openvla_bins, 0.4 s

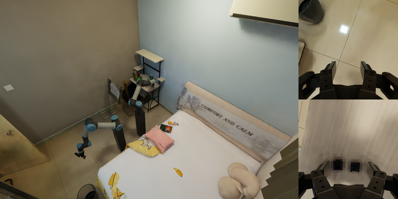R 54 -310 3165, 1 74 67, -84 -36 41, 66. L -1033 903 2157, -8 83 55, -87 -33 37, 45. Camera 2666, -1 -74 -67

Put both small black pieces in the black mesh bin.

128 128 128 128 128 128 78 128 128 128 128 128 128 134
